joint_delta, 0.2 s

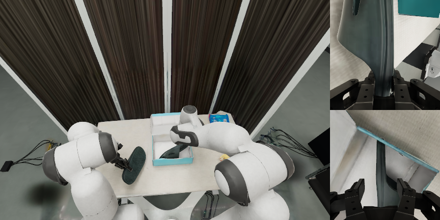R joints 12 7 8 -134 1 142 30, 493 -64 166, 3 4 -100, -83 -56 -5, 51. L joints 14 17 12 -140 -33 109 19, 314 290 84, -34 -68 -64, -6 -67 74, 18. Camera -57 22 1117, 65 3 -76, 3 -100 -2

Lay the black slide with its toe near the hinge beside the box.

R502532499484491557502500 L503500500503502496500541
